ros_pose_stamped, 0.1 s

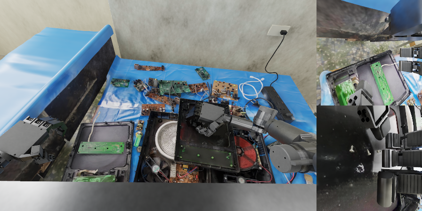R 450 -177 87, -17 33 -93, -76 -64 -9, 0, tips -62 -84 119, -59 -90 114, -31 -92 92, -6 -90 64. L 297 415 216, -4 0 -100, 98 19 -4, 78, tips -58 69 138, -74 156 130, -52 182 130, -11 105 32. Base. Camera 59 0 761, 62 1 -78, 1 -100 -1
right_pose: {position: {x: 0.4505, y: -0.1773, z: 0.0872}, orientation: {x: -0.893, y: 0.408, z: 0.152, w: 0.117}}
right_gripper: {position: 0.0000}
right_thumb: {thumb_x: -0.0616, thumb_y: -0.0844, thumb_z: 0.1189}
right_index: {index_x: -0.0585, index_y: -0.0903, index_z: 0.1137}
right_middle: {middle_x: -0.0314, middle_y: -0.0918, middle_z: 0.0921}
right_ring: {ring_x: -0.0055, ring_y: -0.0902, ring_z: 0.0644}
left_pose: {position: {x: 0.2971, y: 0.4149, z: 0.2155}, orientation: {x: -0.638, y: -0.770, z: 0.015, w: 0.016}}
left_gripper: {position: 0.0775}
left_thumb: {thumb_x: -0.0584, thumb_y: 0.0691, thumb_z: 0.1380}
left_index: {index_x: -0.0741, index_y: 0.1559, index_z: 0.1296}
left_middle: {middle_x: -0.0521, middle_y: 0.1817, middle_z: 0.1299}
left_ring: {ring_x: -0.0111, ring_y: 0.1047, ring_z: 0.0321}
base: {forward: 0.0000, left: 0.0000, turn_left: 0.000}

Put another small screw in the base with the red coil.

right_pose: {position: {x: 0.4499, y: -0.1792, z: 0.0863}, orientation: {x: -0.892, y: 0.408, z: 0.152, w: 0.117}}
right_thumb: {thumb_x: -0.0615, thumb_y: -0.0844, thumb_z: 0.1190}
right_index: {index_x: -0.0584, index_y: -0.0900, index_z: 0.1134}
right_middle: {middle_x: -0.0314, middle_y: -0.0917, middle_z: 0.0918}
right_ring: {ring_x: -0.0056, ring_y: -0.0900, ring_z: 0.0638}
left_gripper: {position: 0.0782}
left_thumb: {thumb_x: -0.0581, thumb_y: 0.0694, thumb_z: 0.1377}
left_index: {index_x: -0.0738, index_y: 0.1553, index_z: 0.1295}
left_middle: {middle_x: -0.0519, middle_y: 0.1812, middle_z: 0.1299}
left_ring: {ring_x: -0.0110, ring_y: 0.1047, ring_z: 0.0323}
